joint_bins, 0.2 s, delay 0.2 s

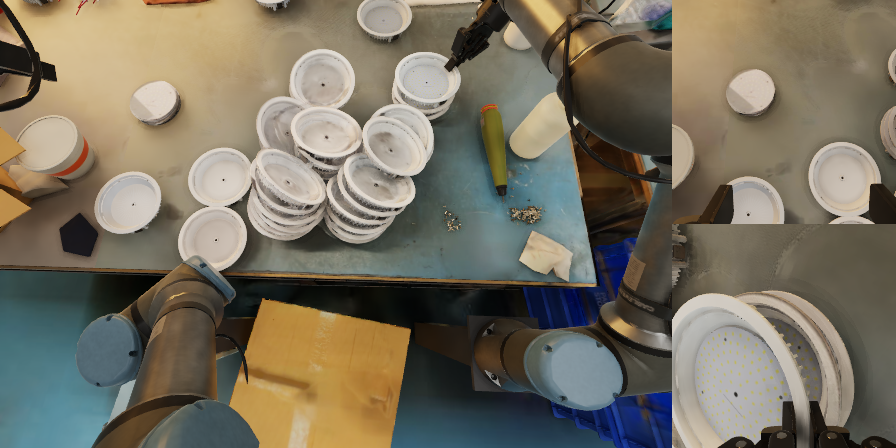R joints -82 -140 -54 -96 121 -27, 714 -277 97, -34 48 -81, 38 -72 -58, 11. L joints -46 -54 -109 -85 72 41, 379 448 422, 48 0 -87, -1 -100 -1, 88. Camera 75 -5 761, 28 3 -96, 4 -100 -2

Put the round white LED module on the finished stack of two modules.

128 128 128 128 128 128 1 128 128 128 128 128 128 255
